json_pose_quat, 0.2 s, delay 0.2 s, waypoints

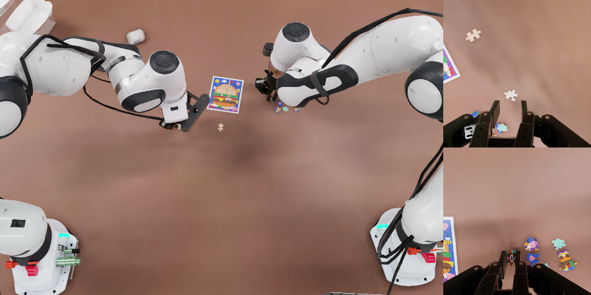R 452 -171 26, 0 6 -100, -15 -99 -6, 17. L 368 135 55, 1 -1 -100, -82 57 -1, 32. Camera -187 17 1302, 34 -1 -94, -3 -100 0
{"right": {"position": [0.452, -0.171, 0.026], "rotation": [0.032, -0.997, 0.074, 0.000], "gripper": 0.017}, "left": {"position": [0.368, 0.135, 0.055], "rotation": [0.002, -0.463, 0.886, -0.005], "gripper": 0.032}}

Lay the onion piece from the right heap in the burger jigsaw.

{"right": {"position": [0.451, -0.171, 0.026], "rotation": [0.031, -0.997, 0.067, -0.001]}, "left": {"position": [0.373, 0.133, 0.046], "rotation": [-0.206, -0.269, 0.939, -0.055], "gripper": 0.033}}
